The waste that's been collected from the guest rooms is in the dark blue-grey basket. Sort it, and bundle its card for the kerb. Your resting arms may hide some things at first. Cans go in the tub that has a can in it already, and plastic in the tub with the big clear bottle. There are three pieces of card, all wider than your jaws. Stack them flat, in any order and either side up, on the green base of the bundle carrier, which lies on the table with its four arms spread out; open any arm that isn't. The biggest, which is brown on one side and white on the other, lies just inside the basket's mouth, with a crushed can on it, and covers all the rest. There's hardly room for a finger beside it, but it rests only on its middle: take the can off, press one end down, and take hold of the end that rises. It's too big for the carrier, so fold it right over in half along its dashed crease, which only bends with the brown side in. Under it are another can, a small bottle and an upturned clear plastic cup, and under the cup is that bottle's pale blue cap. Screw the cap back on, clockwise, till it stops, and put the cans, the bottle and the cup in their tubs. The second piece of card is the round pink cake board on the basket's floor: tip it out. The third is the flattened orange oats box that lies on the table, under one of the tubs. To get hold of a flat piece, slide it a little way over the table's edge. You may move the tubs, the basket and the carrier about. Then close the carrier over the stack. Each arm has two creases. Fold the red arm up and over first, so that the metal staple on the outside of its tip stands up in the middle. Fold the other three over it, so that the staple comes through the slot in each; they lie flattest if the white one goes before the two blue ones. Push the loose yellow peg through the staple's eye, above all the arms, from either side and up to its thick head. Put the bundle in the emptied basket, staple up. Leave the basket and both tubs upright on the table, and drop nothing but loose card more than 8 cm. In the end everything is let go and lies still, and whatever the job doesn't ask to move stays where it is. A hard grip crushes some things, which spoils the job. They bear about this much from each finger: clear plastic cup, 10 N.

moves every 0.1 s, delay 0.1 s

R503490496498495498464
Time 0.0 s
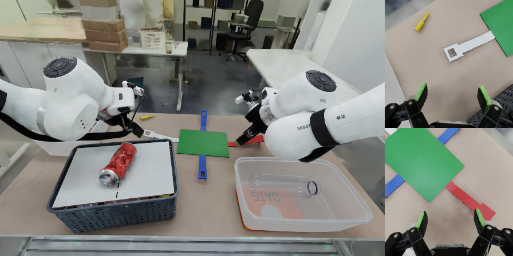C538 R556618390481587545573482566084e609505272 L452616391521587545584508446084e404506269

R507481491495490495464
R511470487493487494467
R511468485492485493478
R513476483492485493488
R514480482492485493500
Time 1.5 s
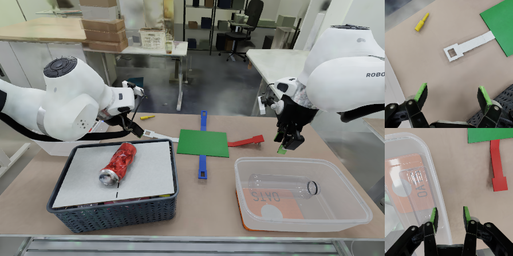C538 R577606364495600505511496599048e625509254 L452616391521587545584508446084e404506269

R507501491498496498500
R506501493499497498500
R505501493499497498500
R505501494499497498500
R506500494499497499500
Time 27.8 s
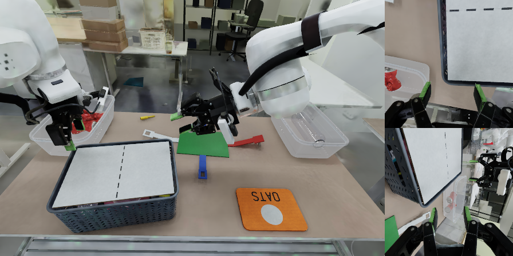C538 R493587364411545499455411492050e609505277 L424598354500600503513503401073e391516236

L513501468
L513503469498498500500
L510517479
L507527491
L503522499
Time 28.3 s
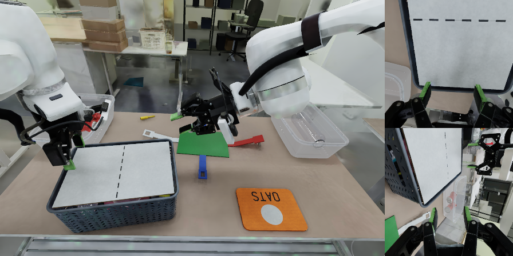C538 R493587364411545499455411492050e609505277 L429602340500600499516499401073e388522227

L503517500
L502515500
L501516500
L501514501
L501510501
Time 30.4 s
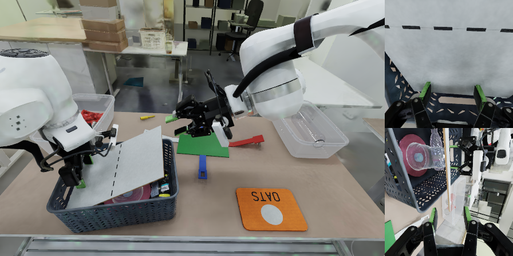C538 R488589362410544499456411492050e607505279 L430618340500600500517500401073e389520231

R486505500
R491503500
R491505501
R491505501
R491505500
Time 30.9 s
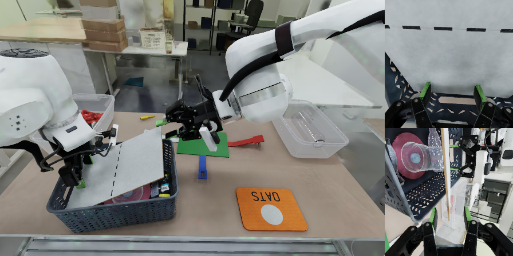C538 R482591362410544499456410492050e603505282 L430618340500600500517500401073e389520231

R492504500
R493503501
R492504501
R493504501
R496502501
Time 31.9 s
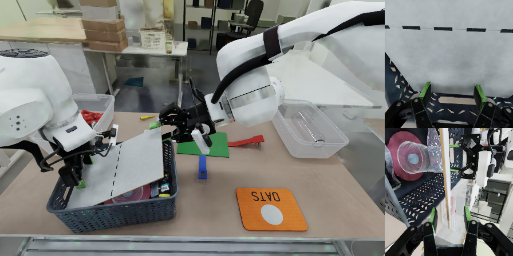C538 R478593361410544499456411492049e600506284 L430619340500600500517500401073e389520231

R499501500500500500460
R500500501500500500463
R500500501500500500474
R500500500500500500484
R500501499500500500494
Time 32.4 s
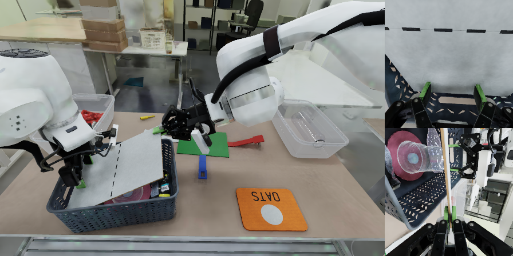C538 R478593362410544499456410492006e600506284 L430619340500600500517500401073e389520231

hold
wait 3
R500499500499500501496
R500498500499500502496 L500499500
R500494500499500504496 L500497500501500498500
R500492500499500506496 L500495500501500497500
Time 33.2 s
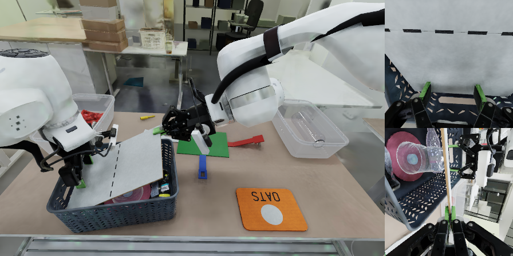C538 R478593362410543499458410493004e600506284 L430618340501600500517500401073e389520230

R501490500499500507496 L500495499500501495500
R501488499499500508496 L501495499500501495500
R499486499499500510496 L501493500500500494500
R497486499498500511496 L501492499501500494500
R496488499498500510496 L501493498501500494500
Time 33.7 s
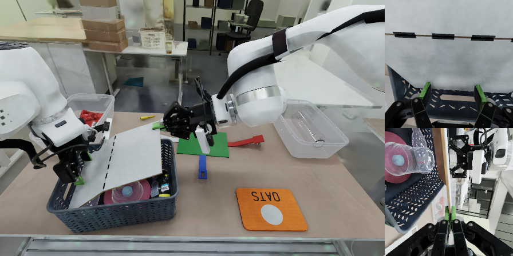C538 R477588361404529499471404495004e601506284 L430615340509600502517500401073e386523227

R494488499498500510496 L501493499501500494500
R492488498498500510496 L501493499500501494500
R492489499498500510496 L501493499500501494500
R492491499499500509496 L501493499500500495500
R492492499499499508496 L501493499501500496500
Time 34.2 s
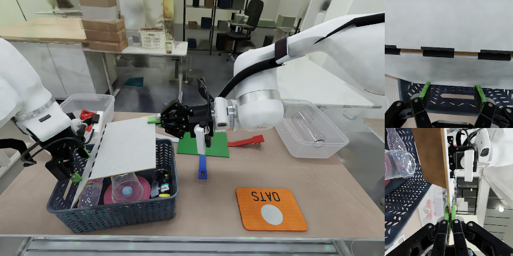C538 R474582361401512498488401498004e600506286 L431611340519598503517500401073e383526224

R495496500499500504496 L501497500
R498498501
R500498501
R499497499
R500498499
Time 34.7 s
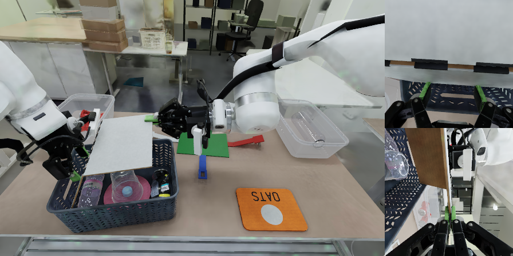C538 R473581361400507498493400499004e598506287 L431610340522598504517500401073e382528222

R500498500
hold
hold
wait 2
L495487499
L491475498
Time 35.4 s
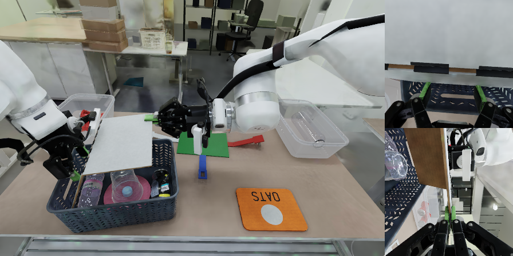C538 R472580361400507498493400499004e599506287 L431610340522597504517500401073e382528222

L485466498499497500500
L481468499499494501500
L484477501499495501500
R504486500 L485486503498491501500
R508472501500499499496 L483493506498486502500
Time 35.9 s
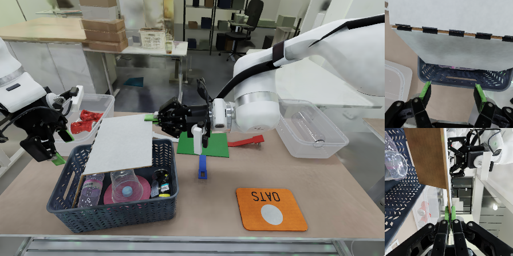C538 R473580361400507498493400499004e599506287 L424595341521598505525499403073e384530219

R508475502 L486497505499491502500
R507479502502500497496 L491498504499493502500
R508479501504500496496 L492500504498491501500
R511466502504499495496 L488500507498489502500
R509475501502499497496 L491499505499493502500
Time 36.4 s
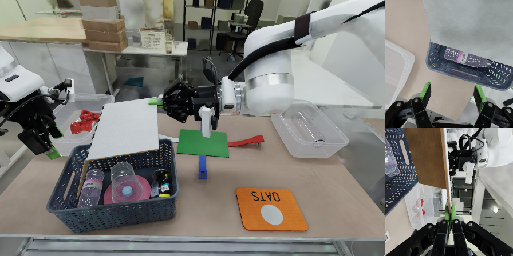C538 R477565362401511497489401495004e606505280 L418594344518598505543497410073e389528219

R509482502506499495496 L490499505499492502500
R511480502512498492496 L487499506499487501500
R510474501510498493496 L487500506499490502500
R511474500510498493496 L488500506498489502500
R512481503513497491496 L486499508498485502500
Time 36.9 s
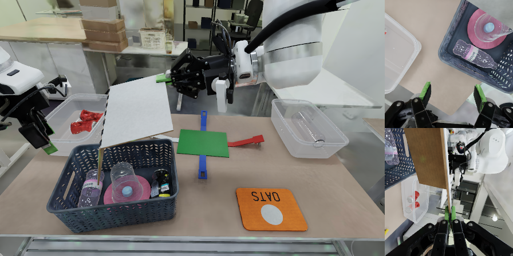C538 R483552362403522497479404479004e613505272 L413594347515599506559496419073e394525221

R509481503509498494496 L488499507499491502500
R510479500509498494496 L489500506499491502500
R513482502513497491496 L486500507498486502500
R518473503515496489496 L480499510497483503500
R519476501515494489496 L482499510497483503500
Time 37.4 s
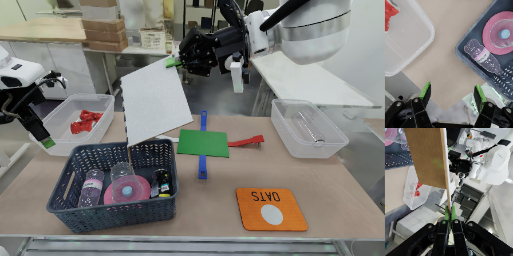C538 R489540364407537499467416456004e617505267 L406594351511599506577495436073e399522225

R519490503514493489496 L484498510498484503500
R520491505514493490496 L482499509498484503500
R521490503514492490496 L481499509498484502500
R521491503514492490496 L482499510498484502500
R520493504513491490496 L482498509498483503500
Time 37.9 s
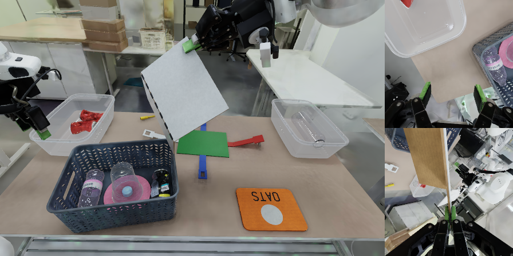C538 R500533365416554501460440431004e618506263 L397594356506600504593496462073e406516233

R519495505513491490496e494500498 L483499509497483503500
R518496505513490490496e493499500 L483499509497484503500
R516498505512489490496 L482499509497484503500
R513500505511489490496 L485498507498487502500
R514500507512489490496 L488498505499489502500
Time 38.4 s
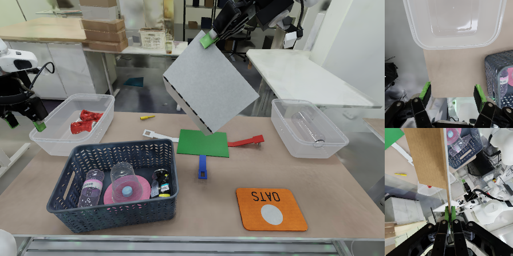C538 R510531367428569502466467412004e617506263 L388594361501600501600499492073e409512242

R513500507512488490496 L494498502499494501500
R513501506511487490496 L498499500
R512502508510487491496
R512503508510487491496
R512503508509486491496
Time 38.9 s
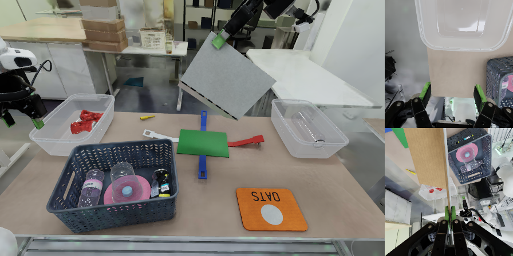C538 R517532370441581503484492402004e615505267 L386593362500600500600500499073e410511245

R512504508509486490496
R511505509509486491496
R510505508508486491496
R510506508507485491496
R510506510507484491496
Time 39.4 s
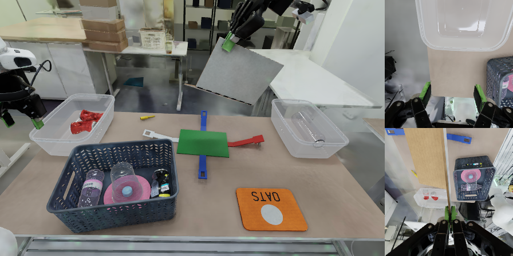C538 R524534374455589504511510401004e613505271 L386593362500600500600500499073e410511245

R509507510507484491496
R509507509507484491496
R509508509506484491496
R509509510506484491496
R508509511505484491496
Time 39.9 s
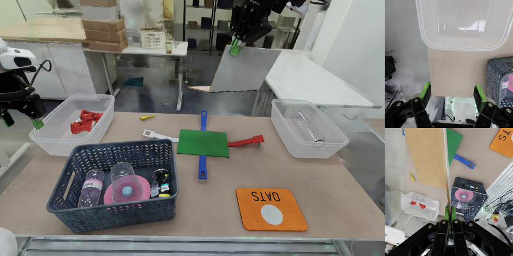C538 R529538379470595505542518411004e610505276 L386593362500600500600500499073e410511245

R507508510504483492496
R507509510504483492496
R507509511504483492496
R506509510503483492496
R506509510502482492496
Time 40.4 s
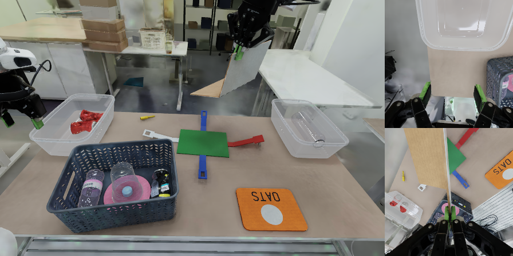C538 R533543384483598506570516430004e606505281 L386593362500600500600500499073e410511245

R506510511502482492496
R504510510502483492496
R503509510502482493496
R504509510501482493496
R504510510500482493496
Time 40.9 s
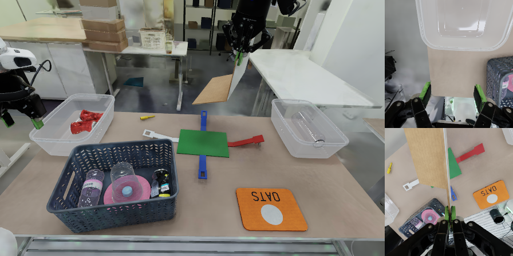C538 R537548389496600507591507458004e603506286 L386593362500600500600500499073e410511245

R502510510500482493496
R500509510500482493496
R501508509500482494496
R500508509499481494496
R500509510499481494496
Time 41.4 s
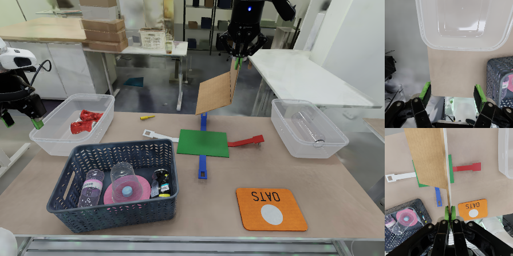C538 R538553394506600507599495491004e599507291 L386593362500600500600500499073e410511245

R499510510498481495496
R499509509498481495496
R500508509498482496496
R500509509498482496496
R499510510498481497496
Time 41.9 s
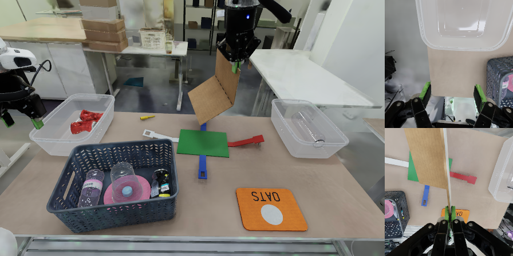C538 R538558398512599507596486526004e596509295 L386593362500600500600500499073e410511245

R499510511498481497496
R499509510497481498496
R499509509497480498496
R498509510497481498496
R498510509497481498496
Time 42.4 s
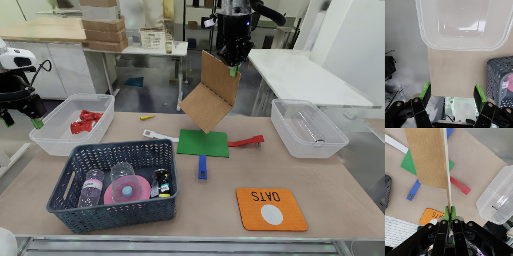C538 R539562403514599508579484559004e594510299 L386593362500600500600500499073e410511245

R498510510497481498496
R499510510498481499496
R499510510498481499496
R499511509497481499496
R499512509497481498496
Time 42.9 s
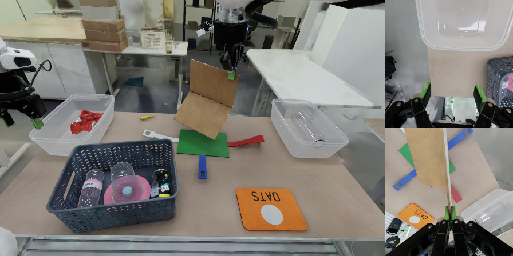C538 R539567408515599508553485584004e592511302 L386593362500600500600500499073e410511245

R498511510497481499496
R498509509497482499496
R499507507498485499496
R498507505498488499496
R498504503499494500496
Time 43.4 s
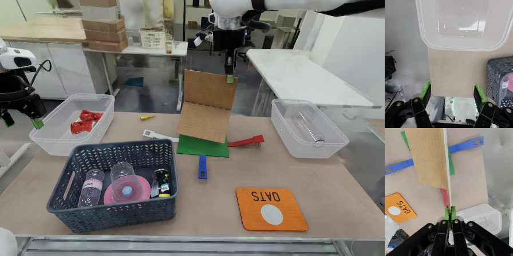C538 R539572412515599508524489596004e591513305 L386593362500600500600500499073e410511245

R499505504499494500496
R498505505499490500496
R498507505498489499496
R498507504498491499496
R499503503499495500496
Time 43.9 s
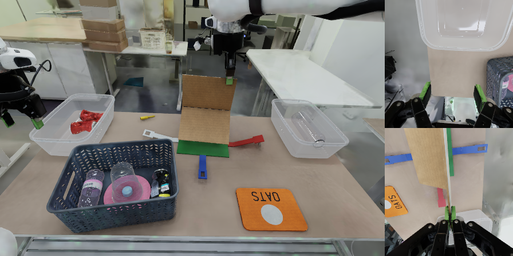C538 R538574414515599508509491599004e591513306 L386593362500600500600500499073e410511245

hold
hold
R498501499
R498501499
hold
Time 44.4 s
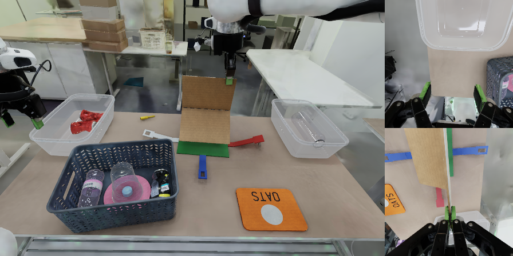C538 R538575414514599508506491599004e591514306 L386593362500600500600500499073e410511245

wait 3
R500514501
R500527501
R500536502
R500533502
R501529505
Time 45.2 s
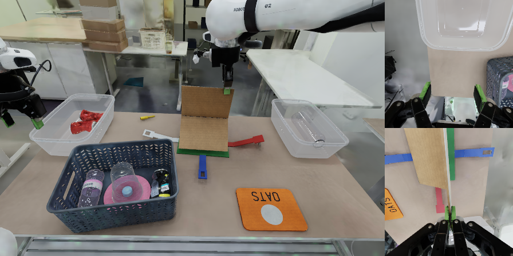C538 R538586414514599507505492600004e590514307 L386593362500600500600500499073e410511245

R501529508
R501528511
R501525510
R501524508502500499496
R501525505503500499496
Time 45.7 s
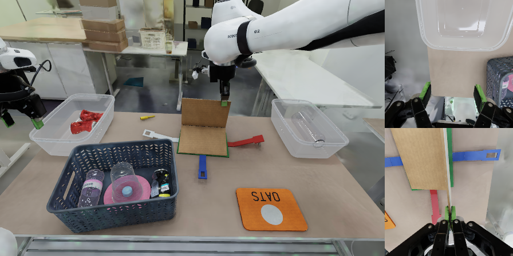C538 R538601418514599508506492599004e589516310 L386593362500600500600500499073e410511245

R500524499506501499496
R500521494509500499496
R500512486514500499496
R500509480517500499496
R500511479519500499496
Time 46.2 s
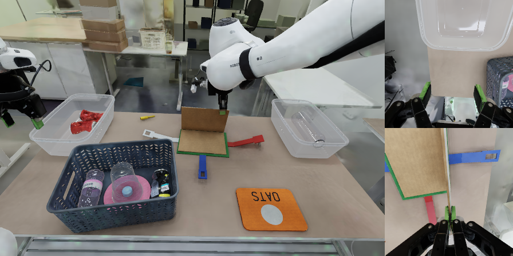C538 R538609416516596524506475597004e591513305 L386593362500600500600500499073e410511245

R500512480519500499496
R500514482519500499496
R500515483519500499496
R501516483519500499496
R501515484519500499496
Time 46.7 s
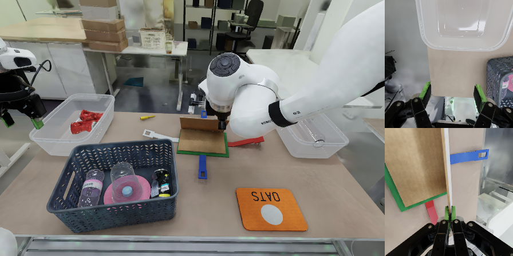C538 R537614407517582555505443582004e596508293 L386593362500600500600500499073e410511245

R501514486519500499496
R501515486519500499496
R501509492511500499496
R499508494510500499496
R499509495511500500496
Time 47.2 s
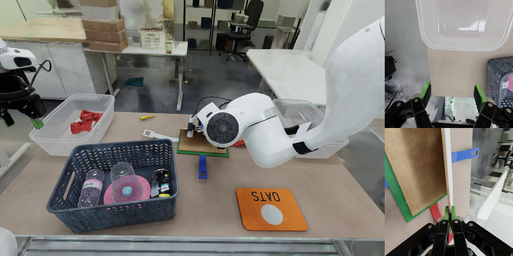C538 R537620400519562576504422563004e595508291 L386593362500600500600500499073e410511245

R499512492513500500496
R499506495507500500496
R499503498505500500496
R499504498506500500496
R499507496507500499496
